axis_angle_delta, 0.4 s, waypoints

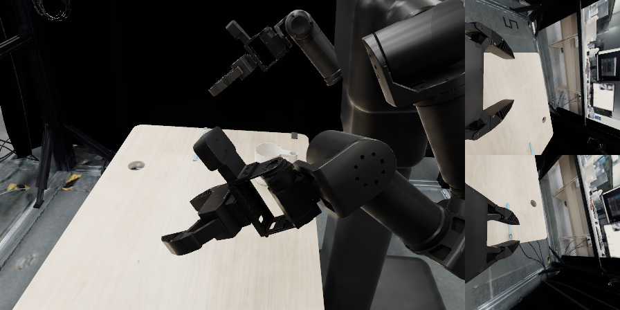R 400 -328 159, 75 7 -66, -5 -98 -17, 41. L 369 325 190, 78 -23 -58, -28 -96 0, 94. Camera 213 823 668, 9 -83 -54, -99 -11 0

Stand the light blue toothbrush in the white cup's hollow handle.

right position: 2.5 1.4 -1.0; rotation: 0.35 0.38 -0.86 34.1; gripper: 4.0
